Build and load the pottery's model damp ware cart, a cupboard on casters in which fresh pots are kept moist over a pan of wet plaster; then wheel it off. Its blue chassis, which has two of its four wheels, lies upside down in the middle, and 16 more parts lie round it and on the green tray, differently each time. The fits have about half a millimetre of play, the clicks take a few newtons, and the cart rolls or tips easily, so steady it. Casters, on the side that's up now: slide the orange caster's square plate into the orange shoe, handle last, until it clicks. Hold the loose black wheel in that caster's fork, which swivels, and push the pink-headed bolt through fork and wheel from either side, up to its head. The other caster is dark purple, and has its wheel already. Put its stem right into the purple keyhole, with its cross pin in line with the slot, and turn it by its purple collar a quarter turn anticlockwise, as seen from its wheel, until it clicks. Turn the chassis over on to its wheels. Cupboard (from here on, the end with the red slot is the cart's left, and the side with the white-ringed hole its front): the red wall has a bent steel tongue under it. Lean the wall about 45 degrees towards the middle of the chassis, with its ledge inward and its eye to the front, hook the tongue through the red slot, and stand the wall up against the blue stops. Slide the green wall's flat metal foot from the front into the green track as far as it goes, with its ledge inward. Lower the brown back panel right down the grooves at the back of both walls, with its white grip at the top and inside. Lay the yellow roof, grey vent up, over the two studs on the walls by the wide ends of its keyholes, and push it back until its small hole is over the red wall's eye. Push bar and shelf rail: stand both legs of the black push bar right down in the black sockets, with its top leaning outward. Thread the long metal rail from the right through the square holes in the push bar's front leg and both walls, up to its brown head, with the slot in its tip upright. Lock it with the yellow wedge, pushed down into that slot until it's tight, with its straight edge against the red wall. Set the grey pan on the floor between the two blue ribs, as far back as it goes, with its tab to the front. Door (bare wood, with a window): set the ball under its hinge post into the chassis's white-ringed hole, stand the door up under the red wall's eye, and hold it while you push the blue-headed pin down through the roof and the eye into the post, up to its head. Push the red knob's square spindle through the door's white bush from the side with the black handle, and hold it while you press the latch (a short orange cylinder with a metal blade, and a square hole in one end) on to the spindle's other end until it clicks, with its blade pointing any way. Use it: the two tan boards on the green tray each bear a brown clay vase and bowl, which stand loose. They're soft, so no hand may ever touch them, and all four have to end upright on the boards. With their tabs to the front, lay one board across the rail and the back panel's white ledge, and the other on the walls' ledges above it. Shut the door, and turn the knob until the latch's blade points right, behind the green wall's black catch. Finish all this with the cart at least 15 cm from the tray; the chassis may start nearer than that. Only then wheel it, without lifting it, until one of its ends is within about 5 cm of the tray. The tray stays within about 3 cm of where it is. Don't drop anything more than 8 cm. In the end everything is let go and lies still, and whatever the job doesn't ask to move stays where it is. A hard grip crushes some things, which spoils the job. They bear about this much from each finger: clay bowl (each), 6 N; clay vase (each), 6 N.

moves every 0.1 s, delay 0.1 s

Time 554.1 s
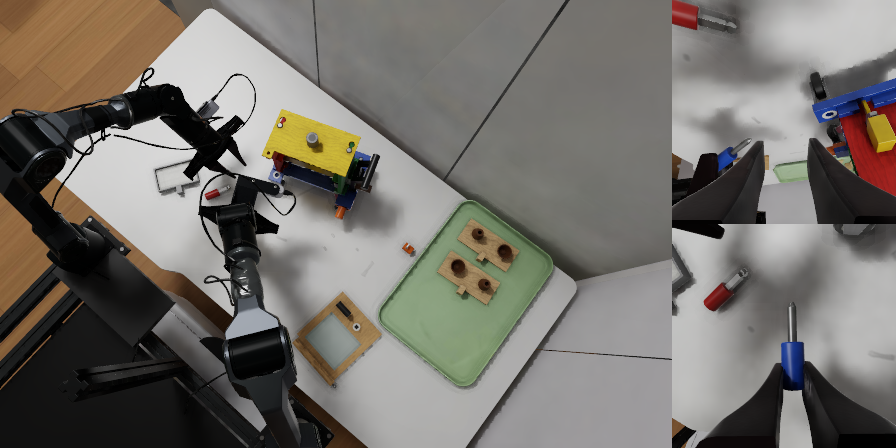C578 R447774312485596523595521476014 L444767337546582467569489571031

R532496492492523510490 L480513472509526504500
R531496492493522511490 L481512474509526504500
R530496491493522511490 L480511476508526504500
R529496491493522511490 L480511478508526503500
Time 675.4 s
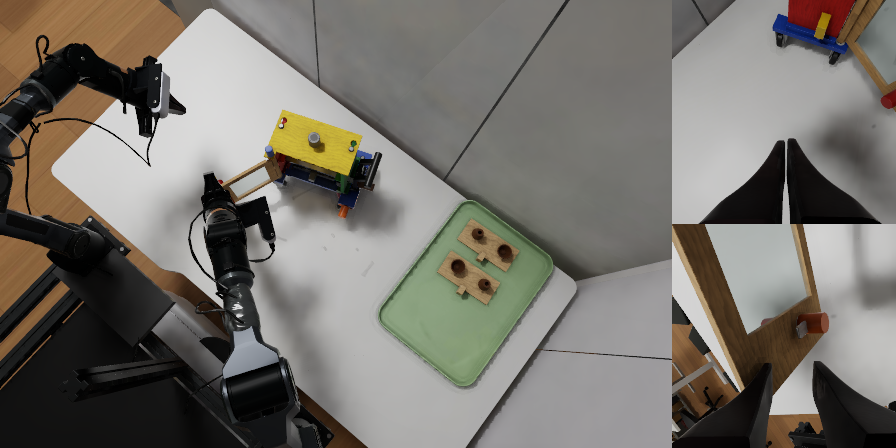C578 R438754317475584549523554419029 L418745362556583501503498400003

R491495517512485485500 L506495506503501499500
R493496515510488488500 L506495506503502499500
R494496513509490490500 L506495506503502499500
R494496512508490491500 L505496506503501499500
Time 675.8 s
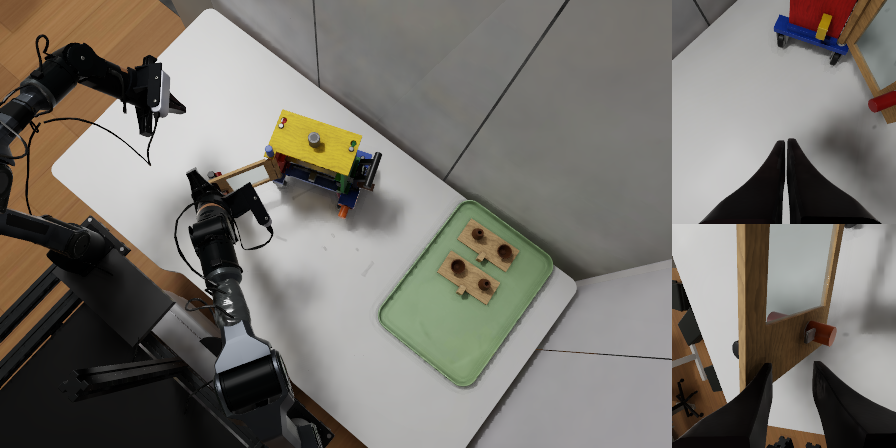C578 R436754321480582553543556429029 L419745363557582501504499400003

R493495512508490491500 L504497505
R494495510507492494500 L504497504
R495495510506493494500 L504497504
R495495510506493494500 L504497504
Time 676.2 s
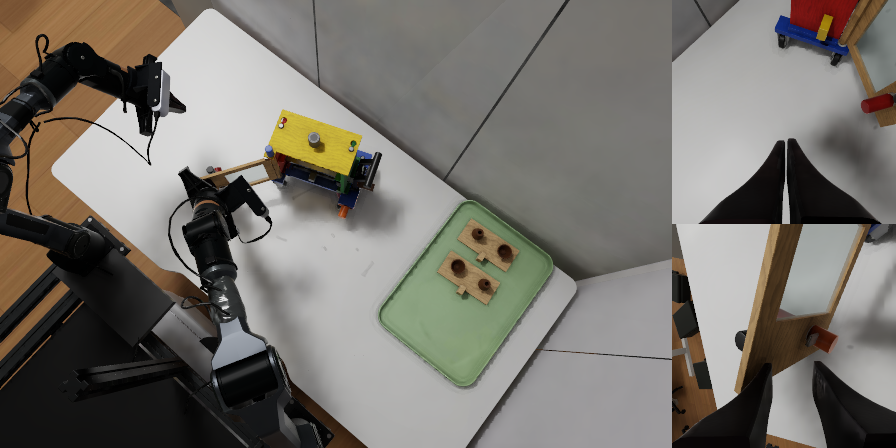C578 R434754323482581556553556436029 L419745363557582501504499400003

R495496508505494495500 L504497504
R496496505504496497500 L504497504
R497496504503498499500 L504497504
R498496504503498499500 L504497503
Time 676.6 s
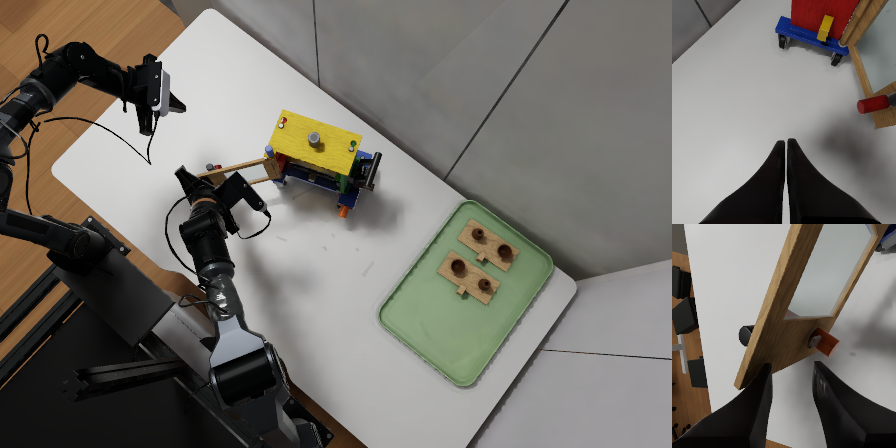C578 R434753324483580557558555440029 L419744363557582501504499400003

R498496503503498499500 L503498502
R498496503503498500500 L503499501
R498496503503499500500 L502500500
R498496503503499500500 L502500500
R498497503 L502500500
R498497503 L502500500
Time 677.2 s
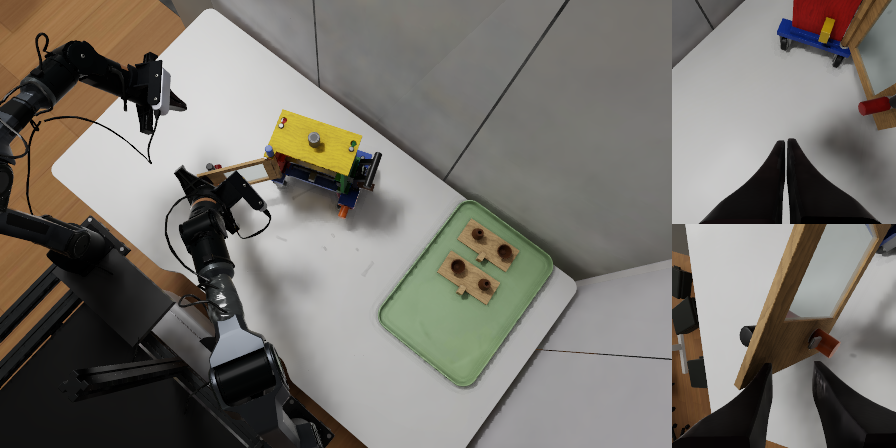C578 R434753325483580557558555440029 L419744364557582502504500400003

R498497502
R498497502
R498497502
R498497502
R498497502
R498497502
R498497502
R498497502
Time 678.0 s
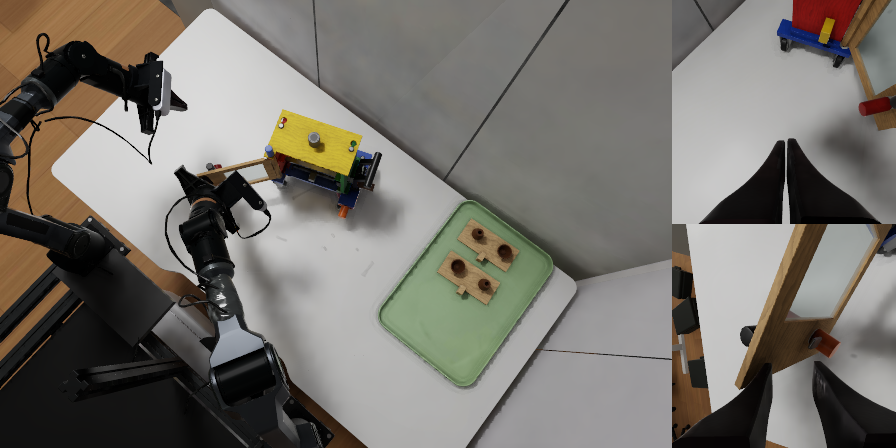C578 R434753325483580557558555440029 L419744364557582502503500400003

R498498502
hold
hold
hold
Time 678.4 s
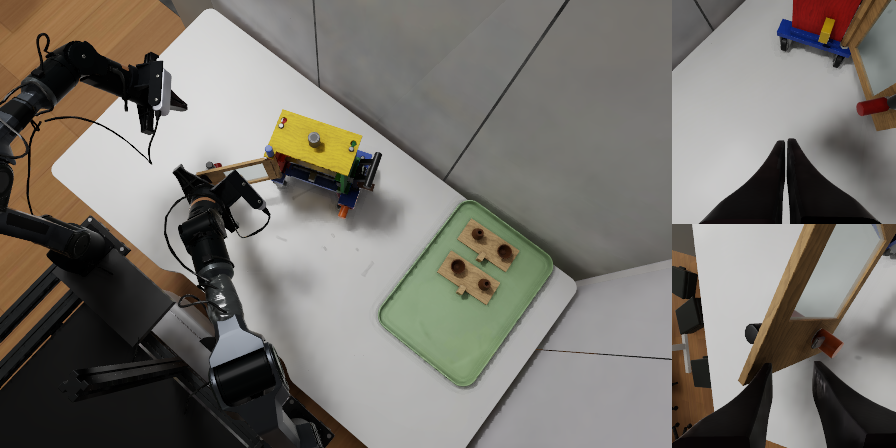C578 R433752325482579559558556442029 L419744364557582502503500400003

hold
R502497492
R503495485
R516493485501501498500
R528492490503502497500
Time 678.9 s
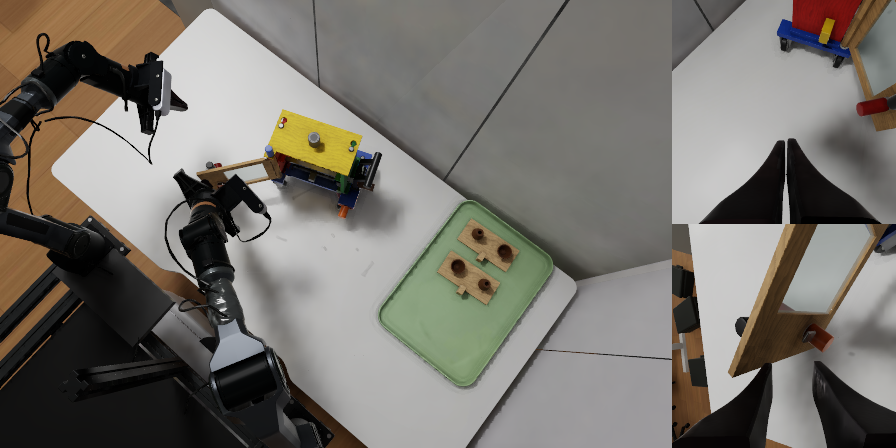C578 R434753322483580558559556441029 L419744364557582502503500400003

R540494497505502495500
R547497502506503495500
R544498504505503495500
R543499503505502494500
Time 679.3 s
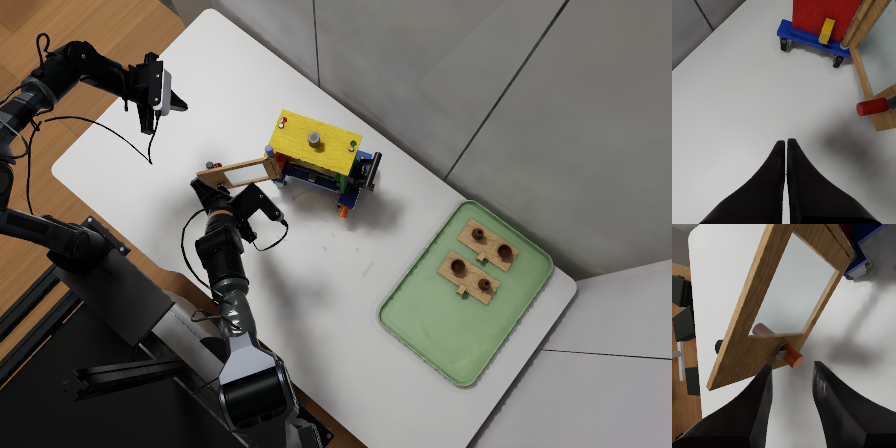C578 R445752320487578562560555442029 L419744364557582502503500400003

R544499502505502493500
R546499502505501492500
R533498502504501495500
R534499500504501494500
